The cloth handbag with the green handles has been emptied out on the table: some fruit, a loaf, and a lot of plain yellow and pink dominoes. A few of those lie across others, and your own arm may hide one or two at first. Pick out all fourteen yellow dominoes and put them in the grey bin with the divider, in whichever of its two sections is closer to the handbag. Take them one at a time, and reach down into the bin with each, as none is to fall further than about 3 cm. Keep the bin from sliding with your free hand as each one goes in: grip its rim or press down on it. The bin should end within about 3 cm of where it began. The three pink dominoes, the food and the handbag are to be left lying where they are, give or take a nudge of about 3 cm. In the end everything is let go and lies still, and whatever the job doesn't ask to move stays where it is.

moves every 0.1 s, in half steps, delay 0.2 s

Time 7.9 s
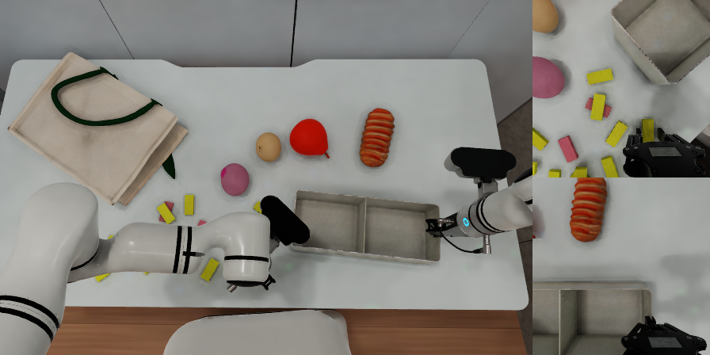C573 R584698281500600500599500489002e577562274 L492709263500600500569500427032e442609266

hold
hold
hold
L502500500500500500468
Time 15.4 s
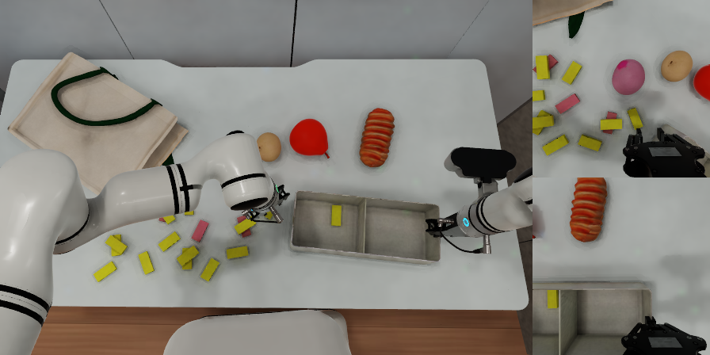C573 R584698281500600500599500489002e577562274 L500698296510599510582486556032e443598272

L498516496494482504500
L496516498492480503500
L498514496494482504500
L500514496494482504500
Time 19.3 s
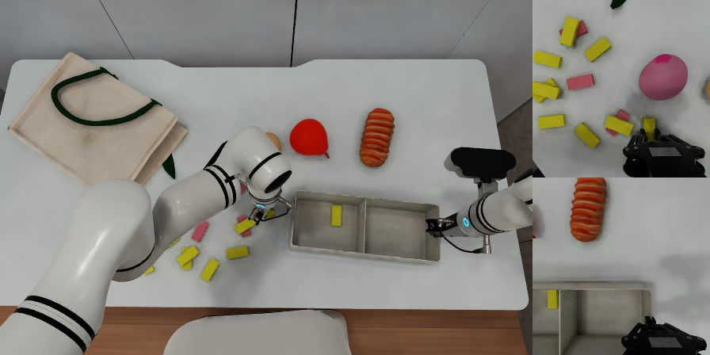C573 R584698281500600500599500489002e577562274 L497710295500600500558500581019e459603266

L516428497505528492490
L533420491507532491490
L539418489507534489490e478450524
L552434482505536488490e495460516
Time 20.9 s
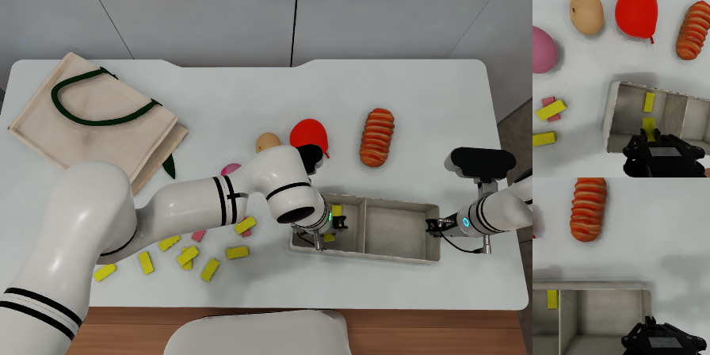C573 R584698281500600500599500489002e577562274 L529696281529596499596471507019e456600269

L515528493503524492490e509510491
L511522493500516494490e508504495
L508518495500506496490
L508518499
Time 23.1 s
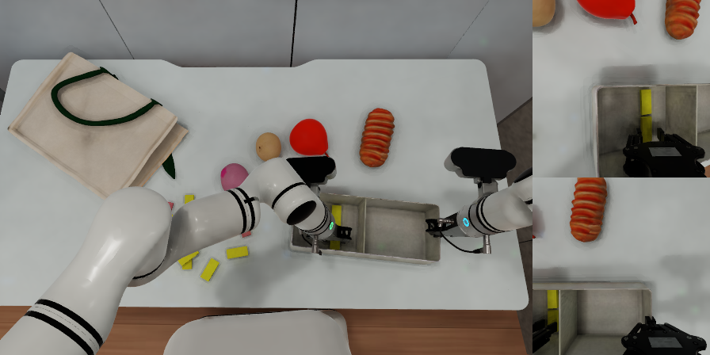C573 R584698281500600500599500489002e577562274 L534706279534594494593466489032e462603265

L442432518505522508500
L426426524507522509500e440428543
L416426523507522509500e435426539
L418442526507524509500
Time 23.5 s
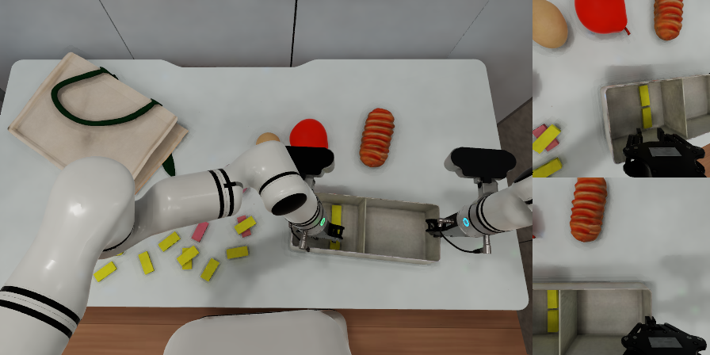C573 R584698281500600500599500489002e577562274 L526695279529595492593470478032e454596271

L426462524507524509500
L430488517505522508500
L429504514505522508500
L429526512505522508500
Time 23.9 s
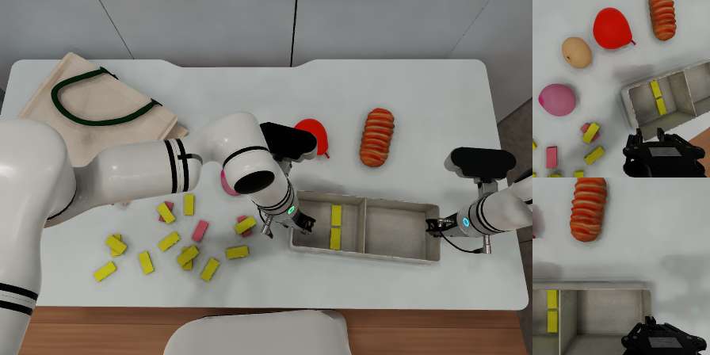C573 R584698281500600500599500489002e577562274 L509685283522597493587477457032e443586276

L437538513507524509500
L445546508505524508500
L455544506505522508500
L472530502504512506500
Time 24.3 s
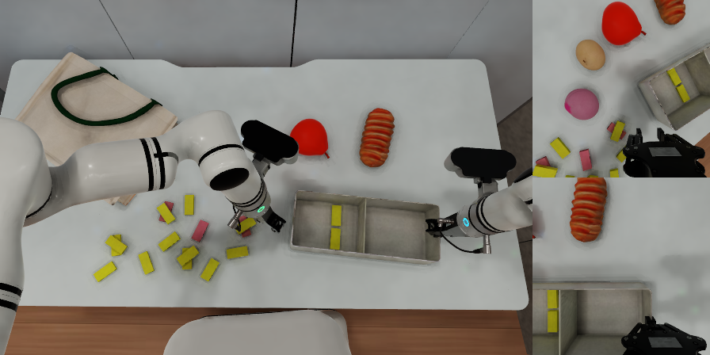C573 R584698281500600500599500489002e577562274 L496692286514599494579485440032e439587276

L480524500502514504500e496524494
L478526504504518506500e499526492
L480522498502512506500
L486518497504514504500
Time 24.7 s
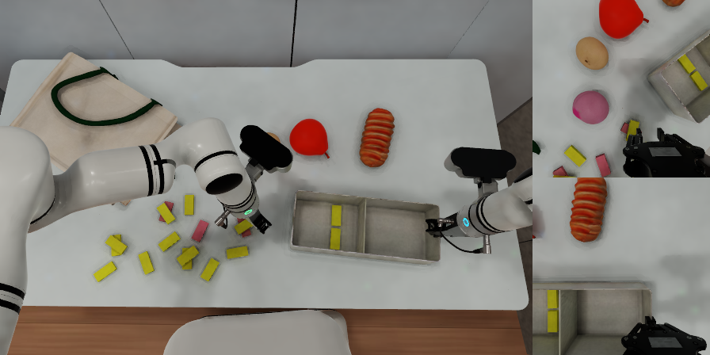C573 R584698281500600500599500489002e577562274 L491697287510599495573490432032e438590275

L484518501504516506500
L488518499504516506500
L492514499504514506500
L494512500504518504500e506518494
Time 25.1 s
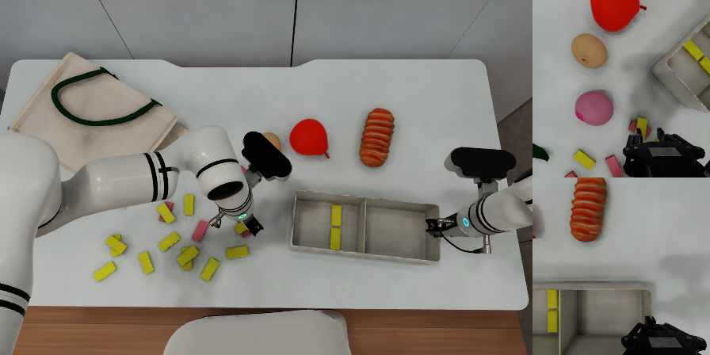C573 R584698281500600500599500489002e577562274 L487701287505600497565494424032e439592275

L494512502504518504500e505520492
L494516498502512504500
L498516496502508504500
L498510496
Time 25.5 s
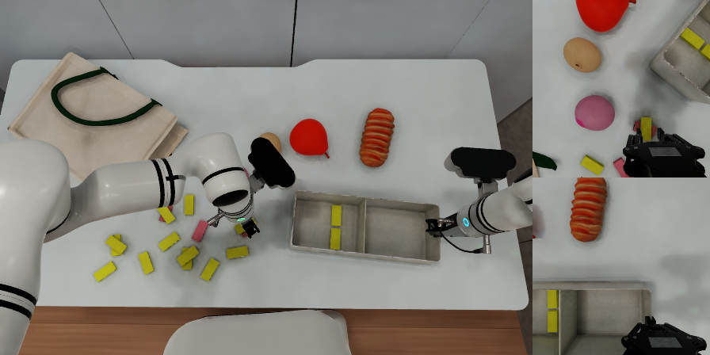C573 R584698281500600500599500489002e577562274 L486703288502600499556499417032e440594274

L502504498
hold
hold
L502508500
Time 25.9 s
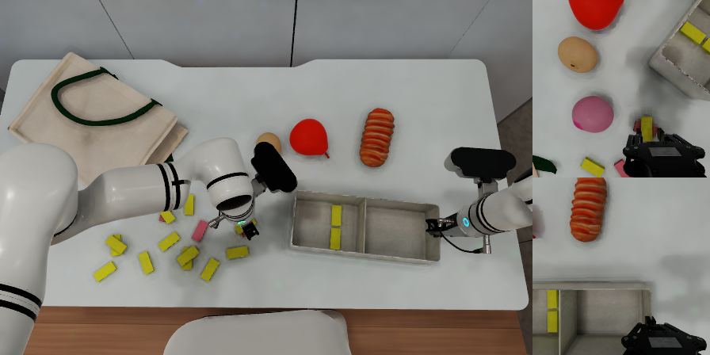C573 R584698281500600500599500489002e577562274 L486705287500600500554500416032e441596273

L502514500
L500514498
L500514498
L500514498
L500516498
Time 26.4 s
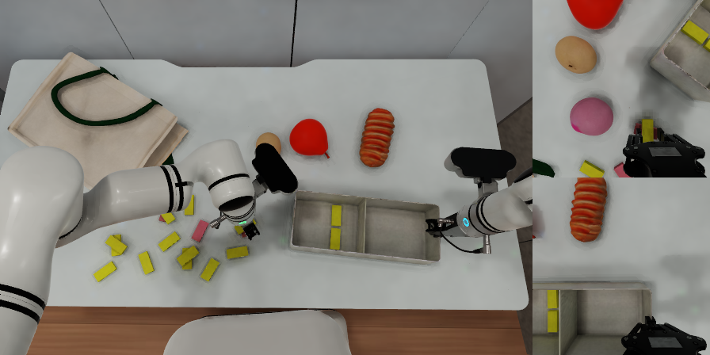C573 R584698281500600500599500489002e577562274 L486707288500600500554500416032e442597273

L498510498e499520492
L498506498e496516494
L498504496
L500502496
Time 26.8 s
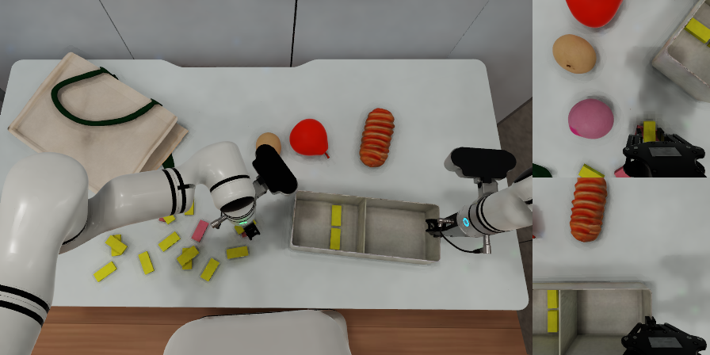C573 R584698281500600500599500489002e577562274 L486709288500600500554500416032e442599272

hold
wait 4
L500500500500500500468
L500500500500500500468
L500498500500500500481
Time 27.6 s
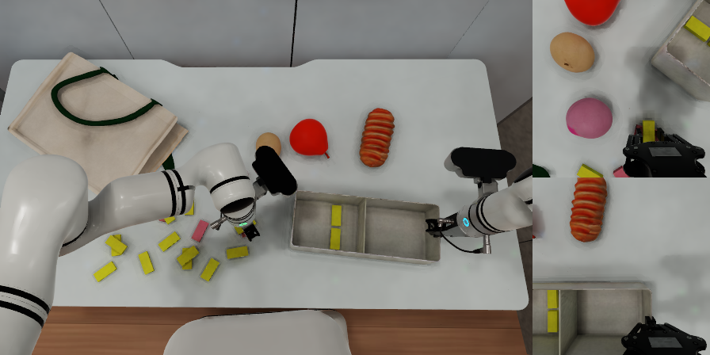C573 R584698281500600500599500489002e577562274 L486709287500600500554500416026e442600272

L500498500500500500482
L504480500500500500482
L508462501500500500482
L530440504502508498490
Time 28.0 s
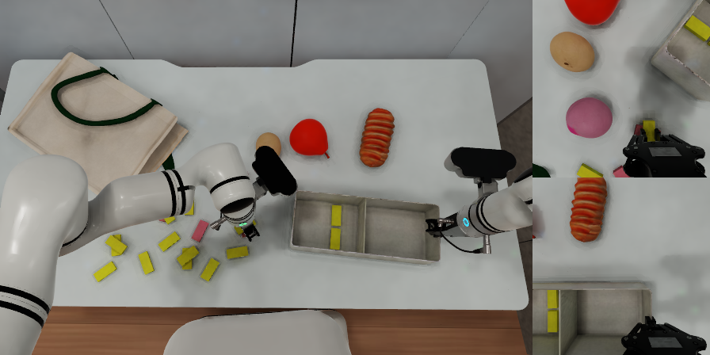C573 R584698281500600500599500489002e577562274 L486708287500600500554500416019e442599272

L548428506502516498490
L568422505504528496490
L572422504506536496490
L574422500508540495490e538464505
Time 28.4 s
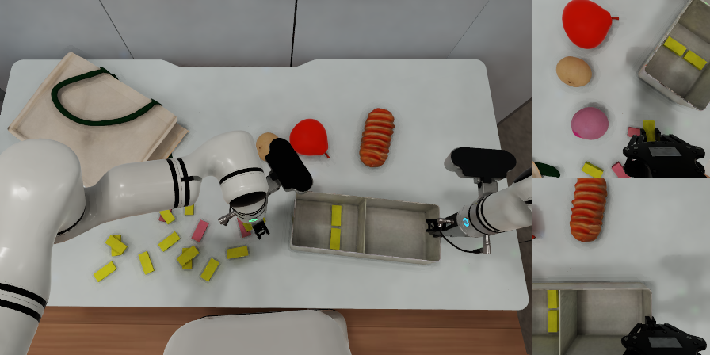C573 R584698281500600500599500489002e577562274 L493697287501600500547500412019e445593274

L572420500508540495490e538464503
L565438495508538497490
L563454489506538496490
L545504492506540496490
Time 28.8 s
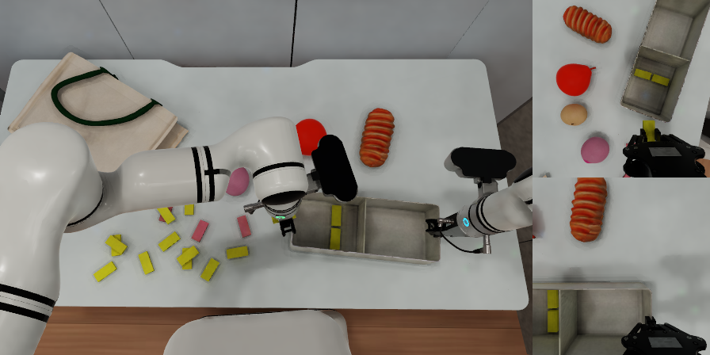C573 R584698281500600500599500489002e577562274 L507681287505600505521504402019e452586275

L528546498506538494490
L512570499504526496490
L512572499502516498490
L510568499500508500490
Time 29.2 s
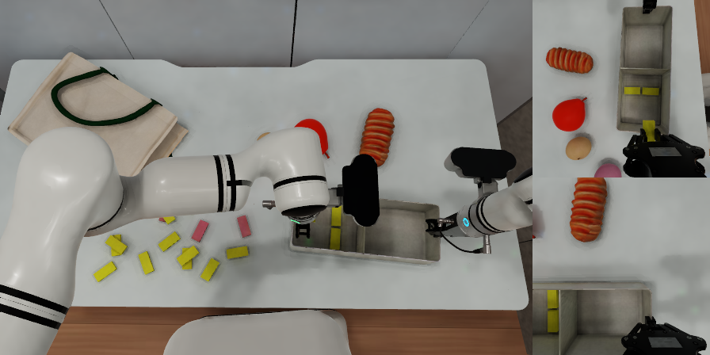C573 R584698281500600500599500489002e577562274 L516684287510599508494508401019e457587274

L510562499
L506540496
L504534494
L504534500
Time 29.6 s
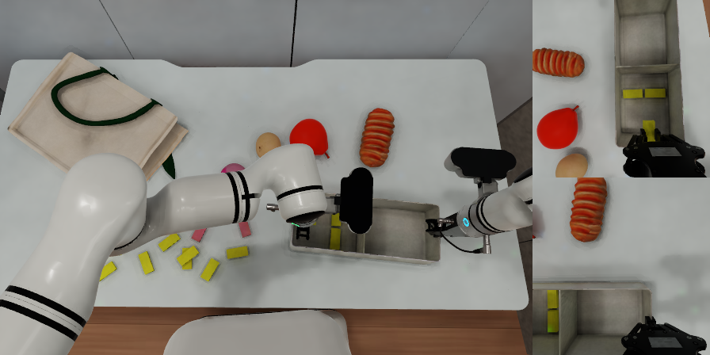C573 R584698281500600500599500489002e577562274 L517696288511599508489509401019e460594270

L502528500
L504522498
L502522498
L502520498
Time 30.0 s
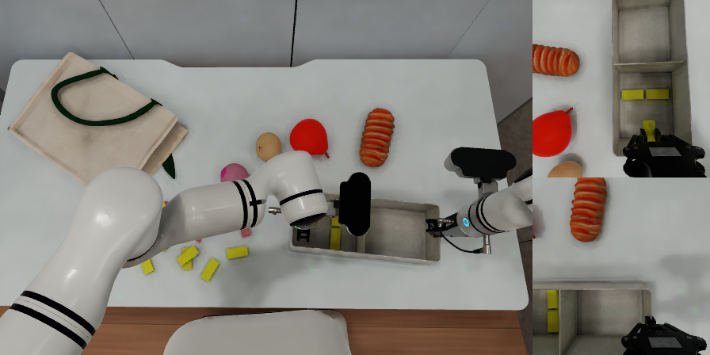C573 R584698281500600500599500489002e577562274 L518702288511599508489509401019e462598268

L502516498
L502516498e510498497
L504514496e510496497
L506510500
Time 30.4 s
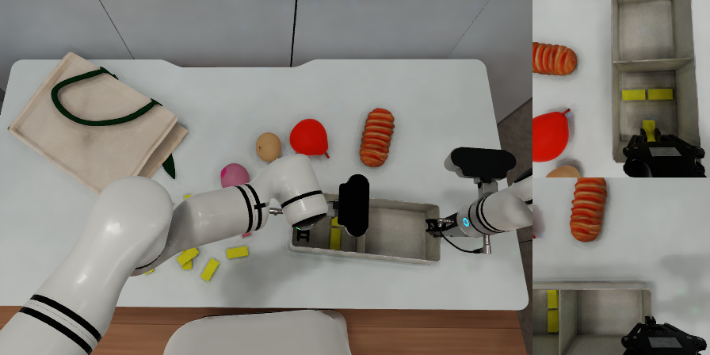C573 R584698281500600500599500489002e577562274 L518706288511599508489509401019e464600266

L504512498
L502510498
L502504498
hold
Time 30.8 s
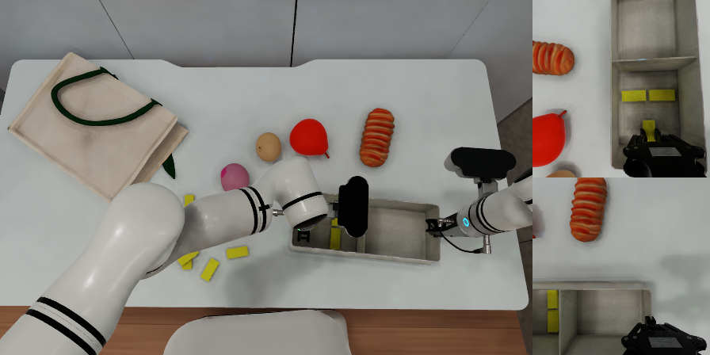C573 R584698281500600500599500489002e577562274 L519708288511599508489509401019e466600265

hold
hold
L502500498500500500514
L502500498500500500514
L500498500500500500512
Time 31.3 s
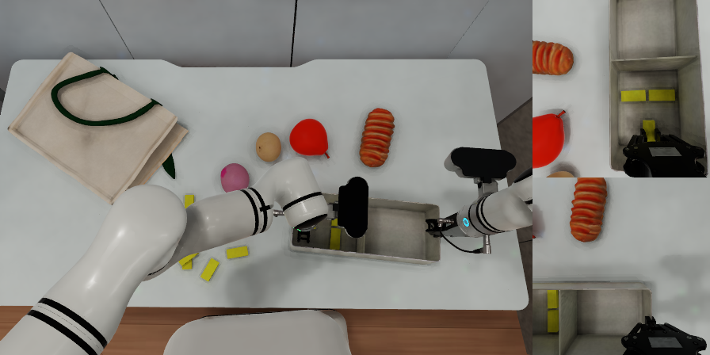C573 R584698281500600500599500489002e577562274 L519708288511599508489509401019e466600265

L498496500
L496480500
L494464500
L488436503500496502500
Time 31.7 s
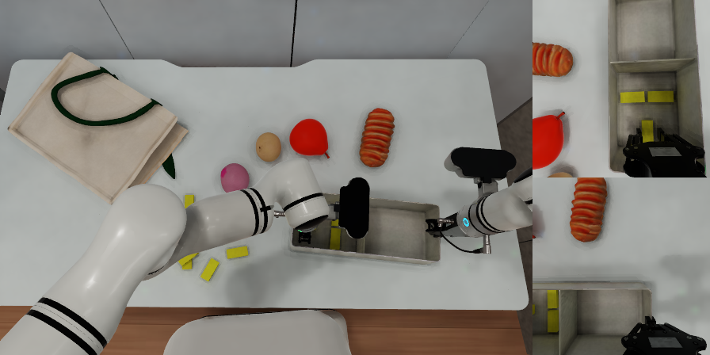C573 R584698281500600500599500489002e577562274 L519707287511599507489508401032e466599266

L484416503500494502500
L468416499500494502500
L450424492500492504500e451434534
L437464487500492504500e450458524
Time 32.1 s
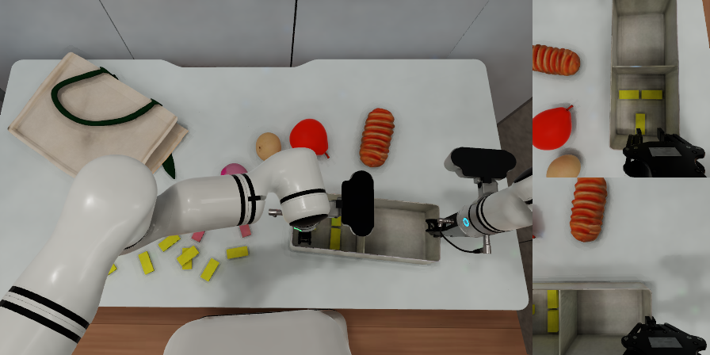C573 R584698281500600500599500489002e577562274 L516693285510599506493507400032e459591272

L433498487500492504500
L433524483498492504500
L439530483498492504500
L439534483498492504500
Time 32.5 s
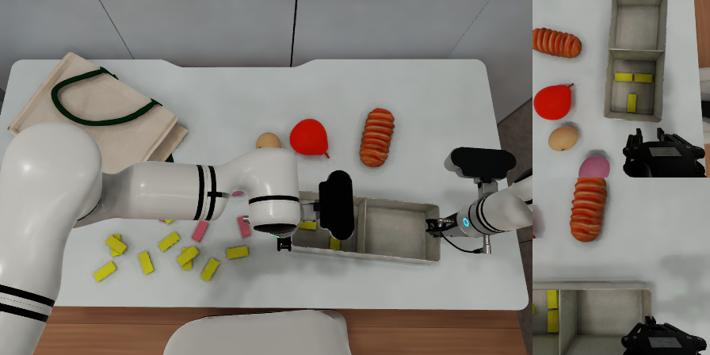C573 R584698281500600500599500489002e577562274 L506689281507600505498505400032e451585275

L441536481498492504500e450536494
L443536481498492504500e448542492
L447534480496492502500
L467520485498494502500
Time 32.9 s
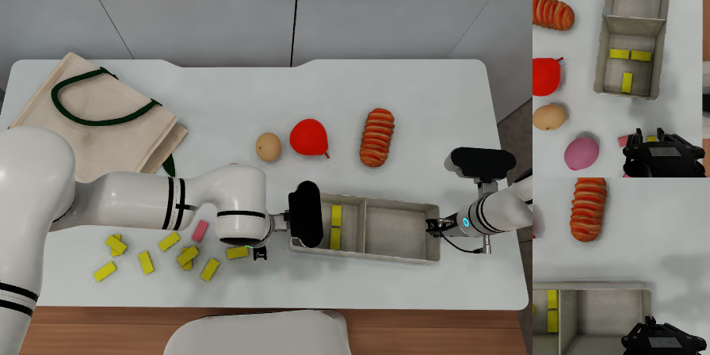C573 R584698281500600500599500489002e577562274 L493697277504600504504504400032e442590275

L470516494498494502500
L475518492498494502500e475528488
L474516494500494504500e477530488
L483514489498496502500
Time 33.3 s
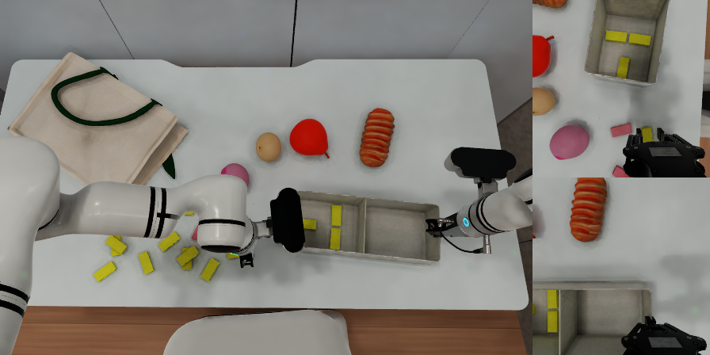C573 R584698281500600500599500489002e577562274 L487700275504600502508502400032e437594274

L485514489498496502500
L487512493498496502500
L488512495498494502500
L488512495498494502500e491522489
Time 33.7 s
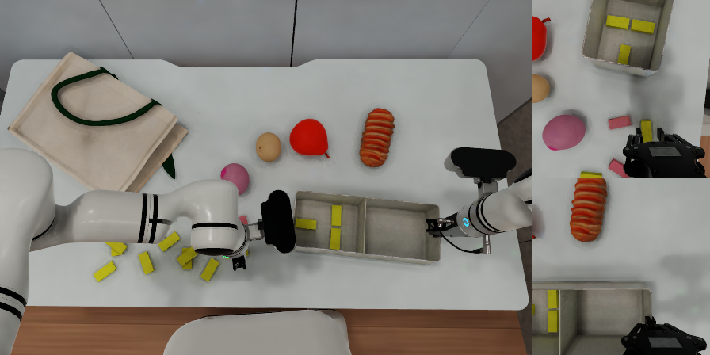C573 R584698281500600500599500489002e577562274 L484703274502600502511501401032e434598272

L490512495e491524487
L492514495498496502500
L496514496
L498508498
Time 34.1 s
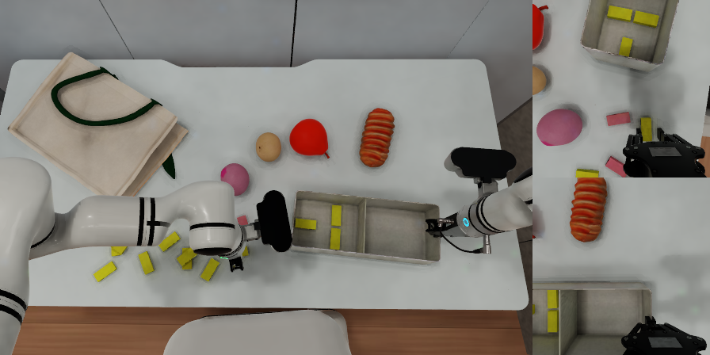C573 R584698281500600500599500489002e577562274 L482706273500600500515500401032e433601271

L498504498
hold
hold
L498508502
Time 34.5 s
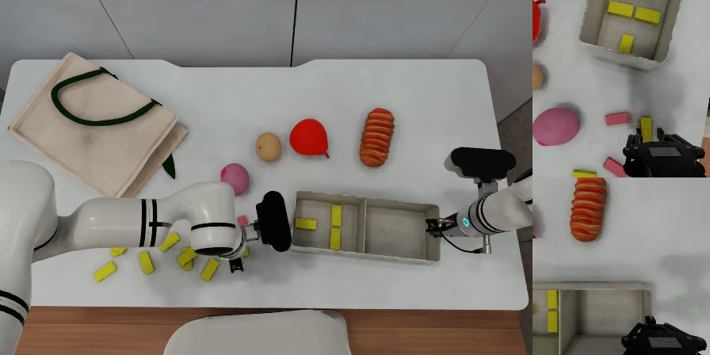C573 R584698281500600500599500489002e577562274 L482706273500600500516500401032e433602270

L498514502
L500514500
L500514498
L500516500
L498516498e501522488
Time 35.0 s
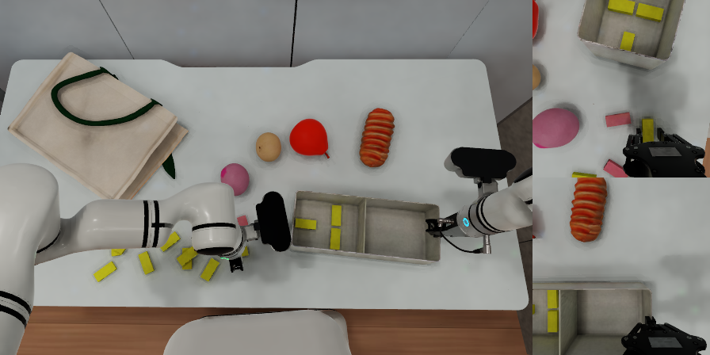C573 R584698281500600500599500489002e577562274 L482709273500600500516500401032e433603270

L500510498e499518488
L498504496
hold
hold
